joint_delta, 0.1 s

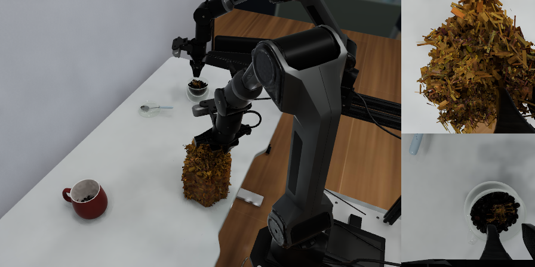R joints 7 137 -99 -2 55 -17, 483 -271 131, 7 1 -100, 40 -92 2, 35. L joints -41 101 -42 1 25 3, 229 105 176, 13 -12 -98, -72 -69 -1, 23. Camera 39 618 780, 31 -64 -71, -90 -43 0

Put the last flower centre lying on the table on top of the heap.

R500500500500500500501 L501528485496499503480
